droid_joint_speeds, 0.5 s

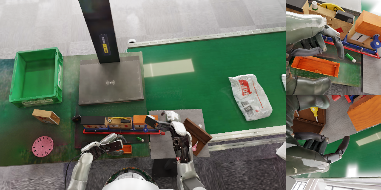R joints -25 6 10 -103 55 52 34, 441 -147 171, -1 27 -96, 100 -4 -2, 62, tips 22 104 123, 22 176 123, 2 108 56, -15 114 66, -36 110 60. L joints -9 3 -15 -101 -21 -46 12, 315 77 147, -32 -73 -60, -93 35 7, 36, tips 21 -111 124, 23 -157 127, 2 -109 60, -15 -115 69, -37 -114 64. Camera 73 -34 1300, 43 -1 -90, -3 -100 -1

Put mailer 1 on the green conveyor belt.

[0.01, 0.11, -0.11, 0.20, 0.11, -0.22, -0.25, 0.27, 0.000, 0.000, 0.000, 0.000, 0.000, 0.000, 0.000, 0.000, 0.000, 0.000, 0.000, 0.000, 0.000, 0.000, 0.000, 0.00, 0.00, 0.00, 0.00, 0.00, 0.00, 0.00, 0.60, 0.000, 0.000, 0.000, 0.000, 0.000, 0.000, 0.000, 0.000, 0.000, 0.000, 0.000, 0.000, 0.000, 0.000, 0.000]
